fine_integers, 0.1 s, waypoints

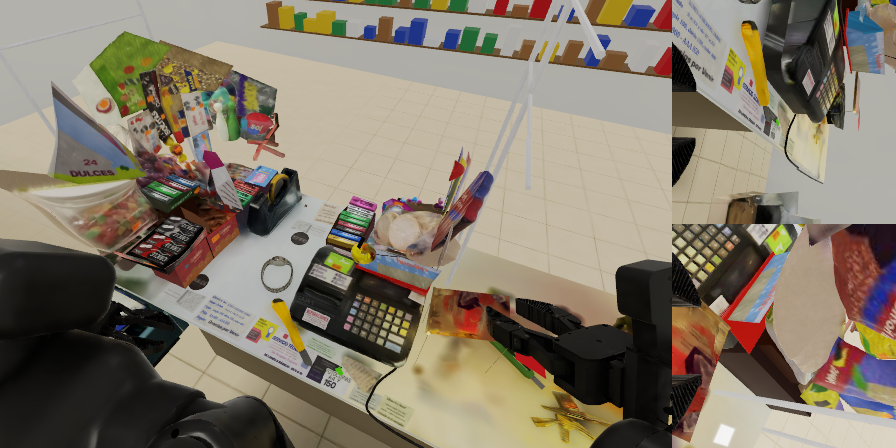R 266 -551 264, 71 40 -57, 48 -88 -2, 47. L 181 65 69, 14 -96 -25, -99 -16 4, 32. Camera -29 -353 691, 69 16 -70, 23 -97 0
26626,-55050,26385,-25111,-6275,-12985,4701,18126,6501,6949,15368,-12745,11447,3181

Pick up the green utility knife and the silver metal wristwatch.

26626,-55051,26385,-25111,-6275,-12985,4657,16638,4685,6601,15057,-12599,11221,3213
